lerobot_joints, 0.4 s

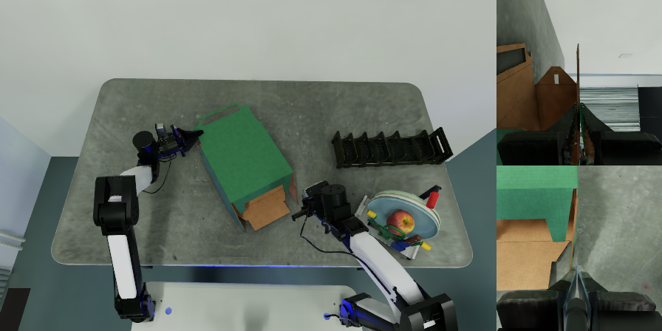R joints 18 75 40 -11 -7 -6, 334 -175 87, 60 32 -74, 45 -89 -2, 0. L joints 3 134 80 54 64 -89, 545 174 123, 48 -88 0, 1 0 100, 2. Camera 15 13 959, 44 -1 -90, 2 -100 2
{"right_j1.pos": 18.5, "right_j2.pos": 75.2, "right_j3.pos": 40.3, "right_j4.pos": -10.7, "right_j5.pos": -7.0, "right_j6.pos": -6.0, "right_grip.pos": 0, "left_j1.pos": 2.7, "left_j2.pos": 133.6, "left_j3.pos": 79.7, "left_j4.pos": 54.4, "left_j5.pos": 64.2, "left_j6.pos": -88.8, "left_grip.pos": 3}

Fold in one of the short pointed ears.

{"right_j1.pos": 15.1, "right_j2.pos": 82.3, "right_j3.pos": 35.9, "right_j4.pos": 1.9, "right_j5.pos": -8.9, "right_j6.pos": -9.0, "right_grip.pos": 0, "left_j1.pos": 2.6, "left_j2.pos": 133.6, "left_j3.pos": 79.6, "left_j4.pos": 54.4, "left_j5.pos": 64.2, "left_j6.pos": -88.9, "left_grip.pos": 0}
